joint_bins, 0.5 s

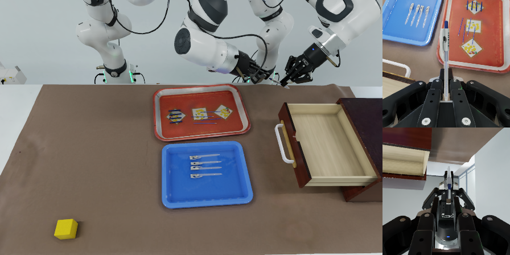R joints 24 18 26 -93 57 133 91, 418 242 319, -20 83 -52, -97 -24 -2, 20. L joints 46 -42 -28 -143 -56 90 113, 388 342 251, 16 -59 -79, -97 -25 0, 8. Camera 1049 -38 875, -59 3 -81, 2 100 2

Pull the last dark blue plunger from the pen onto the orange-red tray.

128 129 128 129 127 127 129 57 128 128 128 128 128 128 128 0
